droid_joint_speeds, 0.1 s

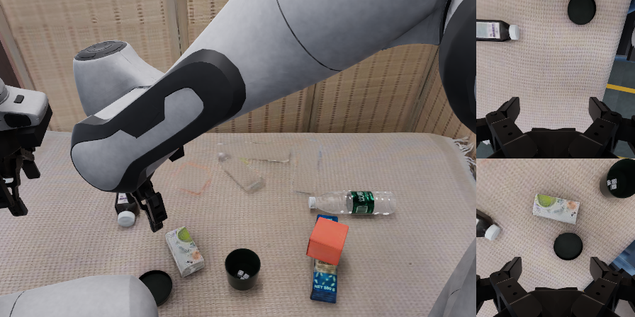R joints 51 5 6 -126 -1 131 65, 292 205 204, 0 0 -100, -79 -62 0, 85. L joints 12 -40 14 -158 11 119 55, 291 402 270, 0 0 -100, -99 -14 0, 85. Camera -156 42 725, 75 -3 -66, -4 -100 0

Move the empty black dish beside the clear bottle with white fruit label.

[0.00, 0.00, 0.00, 0.00, 0.00, 0.00, 0.00, 0.00, 0.00, 0.00, 0.00, 0.00, 0.00, 0.00, 0.00, 0.01]
